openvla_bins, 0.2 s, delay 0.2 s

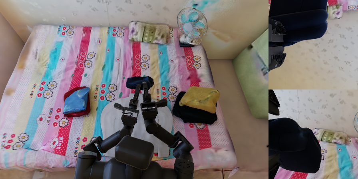R 73 -25 1155, -9 -69 72, 7 72 69, 82. L 34 -20 1122, 27 -88 39, 0 -41 -91, 9. Camera 1325, 2 -49 -87

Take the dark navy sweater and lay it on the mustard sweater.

128 125 132 128 129 129 255 128 128 128 128 128 128 0
